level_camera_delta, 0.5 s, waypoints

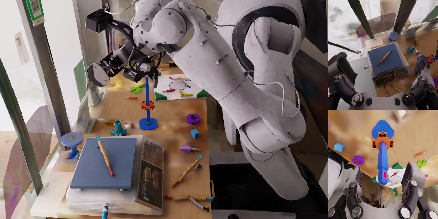R -73 604 1041, -1 100 2, -79 -2 61, 86. L -162 347 679, -76 60 26, 32 0 95, 120. Camera 825, 0 58 82, 100 0 0

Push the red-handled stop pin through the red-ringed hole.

R500468499500500500501
